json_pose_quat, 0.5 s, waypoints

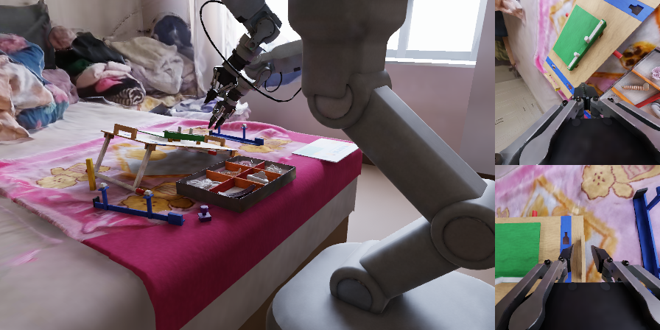R 617 -163 87, 51 25 -83, 0 -96 -29, 36. L 436 54 237, 50 40 -77, -58 -50 -64, 0. Camera -461 948 466, 59 -73 -33, -78 -63 0
{"right": {"position": [0.617, -0.163, 0.087], "rotation": [0.143, -0.954, 0.041, -0.259], "gripper": 0.036}, "left": {"position": [0.436, 0.054, 0.237], "rotation": [0.302, -0.854, 0.395, -0.152], "gripper": 0.000}}

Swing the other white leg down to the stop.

{"right": {"position": [0.630, -0.151, 0.044], "rotation": [0.137, -0.956, 0.033, -0.256]}}
